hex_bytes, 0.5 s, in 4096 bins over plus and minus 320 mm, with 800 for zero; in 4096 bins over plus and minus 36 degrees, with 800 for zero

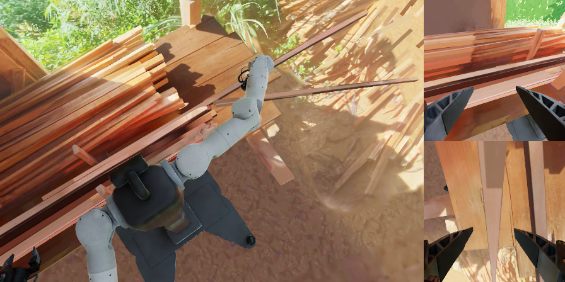R 222 1449 755, -2 100 -8, -39 6 92, 80. L -749 1293 -36, -25 58 77, 95 1 30, 80. Camera 1563, 0 95 32, 100 0 0

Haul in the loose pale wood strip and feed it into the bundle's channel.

82F7FF87A80C7FD8064C87FF7FE801800800800000
